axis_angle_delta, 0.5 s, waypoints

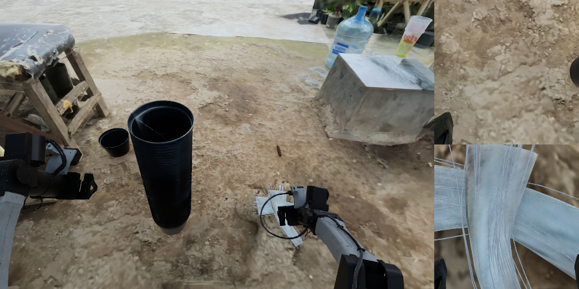R 330 -349 80, 55 6 -83, 10 -99 0, 98. L 278 352 322, 49 0 -87, -1 -100 -1, 98. Camera -73 -35 861, 70 -2 -71, -1 -100 3

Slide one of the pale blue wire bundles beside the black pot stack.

right position: -0.1 0.7 -6.3; rotation: 0.11 -0.76 0.64 6.0
